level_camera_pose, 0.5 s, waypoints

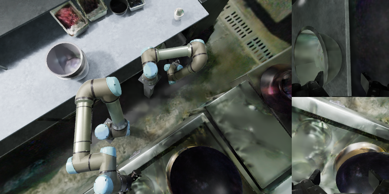R -59 936 -336, 39 88 -27, 61 -3 79, 88. L 258 1724 765, -34 73 60, 35 69 -64, 72. Camera 1348, 0 98 18, 100 0 0
R485734166539588473561497579088 L565931441466573560535569436072

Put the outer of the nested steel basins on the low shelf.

R449742145517594469584503555088 L565930441467573560535569437072
